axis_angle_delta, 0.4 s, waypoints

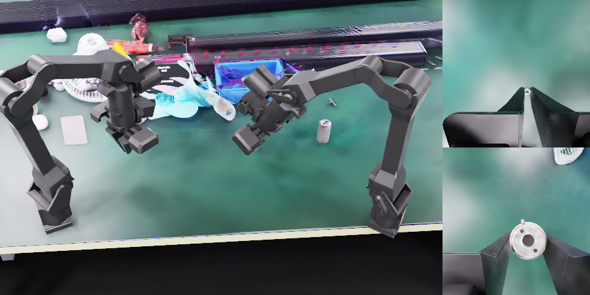R 223 -81 64, 31 35 -88, 75 -66 0, 29. L 163 230 81, -1 2 -100, -68 -73 -1, 5. Camera -828 -13 1036, 72 1 -69, 1 -100 0

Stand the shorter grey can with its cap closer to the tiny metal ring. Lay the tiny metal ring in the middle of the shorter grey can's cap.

right position: -3.4 10.4 0.1; rotation: 0.02 0.00 1.00 12.1; gripper: 2.2
left gripper: 0.0
